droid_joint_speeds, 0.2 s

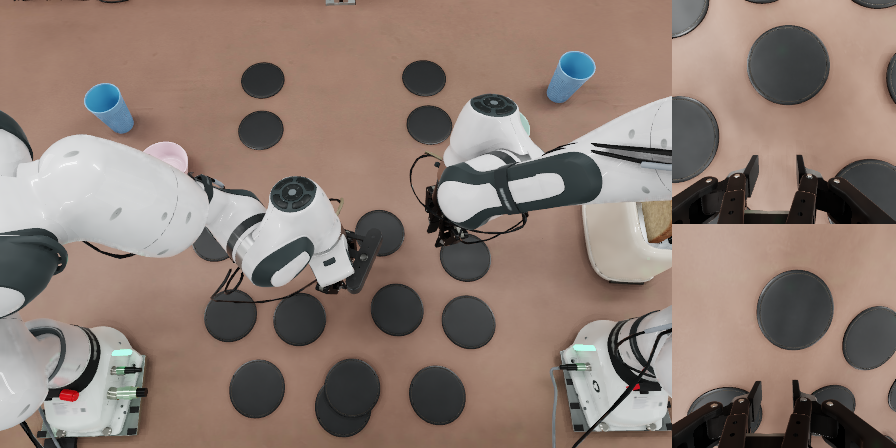R joints 40 5 8 -146 25 143 101, 246 -184 83, -27 9 -96, -92 -31 23, 36. L joints -55 21 -16 -137 -21 165 65, 170 9 47, -12 -23 -97, -91 42 1, 42. Camera -90 17 1032, 36 1 -93, -1 -100 -2

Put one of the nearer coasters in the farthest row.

[0.21, -0.05, 0.19, -0.25, -0.15, 0.43, 0.12, 0.60, -0.50, 0.06, 0.29, 0.12, 0.50, -0.02, -0.32, 0.53]
